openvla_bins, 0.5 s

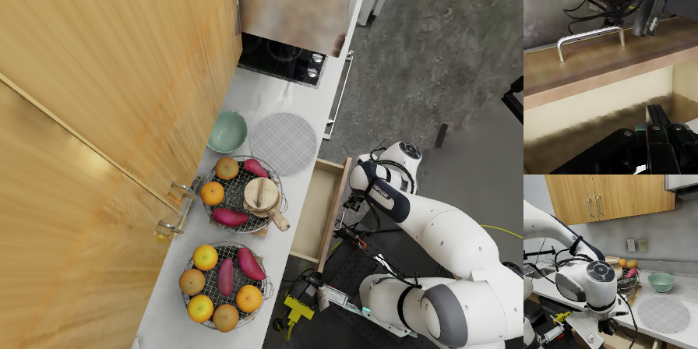R 296 105 1258, -30 51 81, -38 71 -59, 1. Camera 1510, 0 -27 -96

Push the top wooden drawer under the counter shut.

146 116 165 130 120 120 3
